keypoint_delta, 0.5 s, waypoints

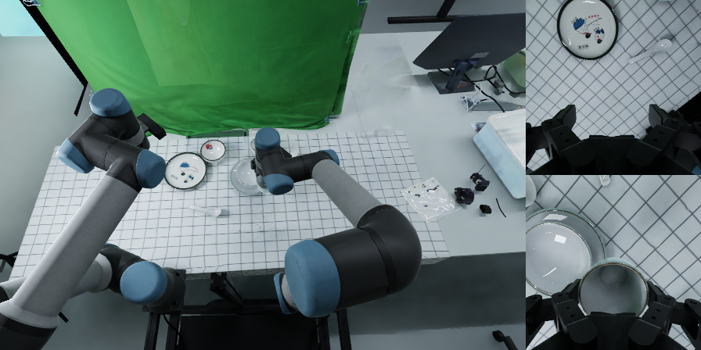R 17 961 482, 0 100 0, 71 0 -70, 71. L -357 771 437, -3 100 -2, 76 1 -65, 85. Camera 1088, 1 88 47, 100 -1 0

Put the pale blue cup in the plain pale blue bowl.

R439492581528501472471501528 L500500500
